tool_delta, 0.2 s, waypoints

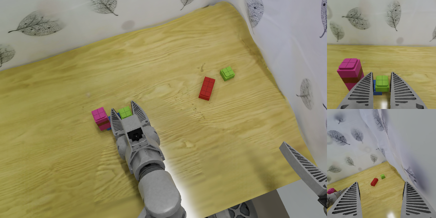R 299 611 154, -29 39 87, 93 32 16, 119. L -108 789 300, -34 51 79, 92 -1 39, 48. Camera 831, 0 93 36, 100 0 0

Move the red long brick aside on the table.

L509500488500500500501
